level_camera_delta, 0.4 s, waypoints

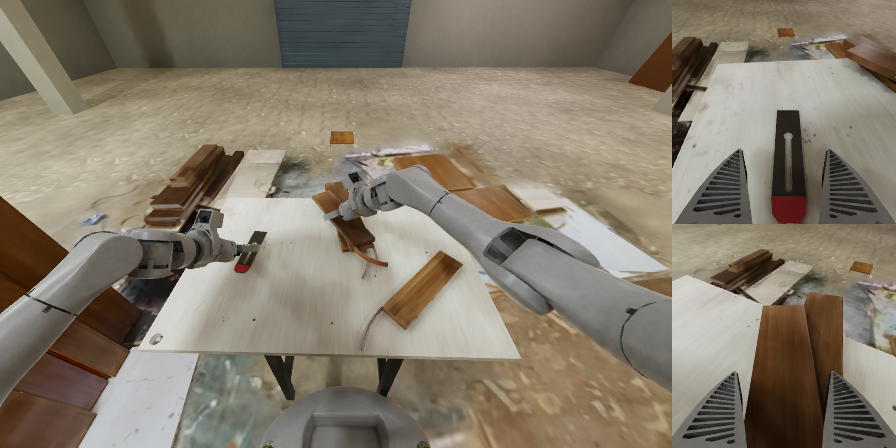R 10 571 701, -35 71 62, 87 0 49, 110. L -305 571 536, 9 71 70, 99 0 -12, 103. Base. Camera 629, 0 67 75, 100 1 0

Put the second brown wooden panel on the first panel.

R500500500500500500442 L500500500500500500502 B500500500
